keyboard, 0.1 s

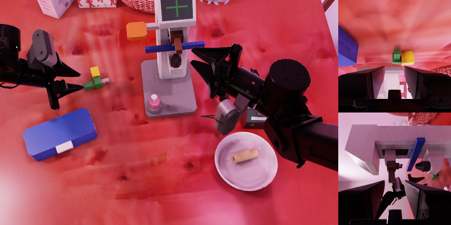R 55 500 399, -79 2 62, 1 100 -2, 36. L -225 656 450, 67 68 29, -33 -8 94, 36. Camera 711, 0 88 48, 100 0 0

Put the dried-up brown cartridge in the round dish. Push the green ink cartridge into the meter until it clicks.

L> a2 f2 w1 j1 x1
